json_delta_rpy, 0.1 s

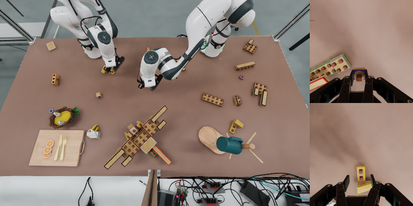R 215 -336 81, -12 -22 -97, 88 -47 0, 60. L 383 -70 113, -11 -21 -97, 86 -51 2, 31. Camera 827 28 939, -34 -2 -94, 0 100 -2

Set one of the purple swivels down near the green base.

{"right": {"grip": 0.66}, "left": {"position": {"x": 1.9, "y": -13.7, "z": -3.7}, "rotation": {"roll": 0.0, "pitch": 0.2, "yaw": 0.7}, "grip": 0.00}}
